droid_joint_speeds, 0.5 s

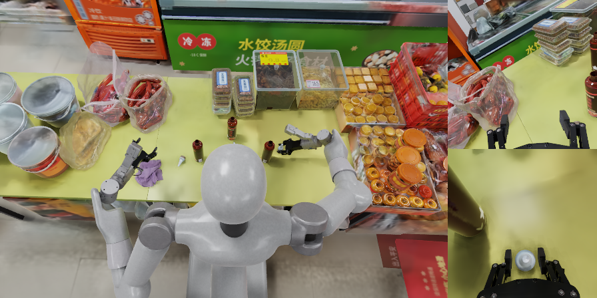R joints 53 46 -70 -47 34 -6 64, 513 -264 16, 19 68 -71, 96 -26 0, 37. L joints 36 26 -52 -134 -22 27 -47, 357 360 282, 91 -29 -29, -37 -88 -29, 71. Camera -186 31 1258, 48 1 -88, 3 -100 1

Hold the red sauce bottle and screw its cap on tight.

[0.06, 0.03, 0.00, -0.04, -0.01, 0.03, 0.07, 0.86, 0.00, 0.00, 0.00, 0.00, 0.00, 0.00, 0.00, 0.00]
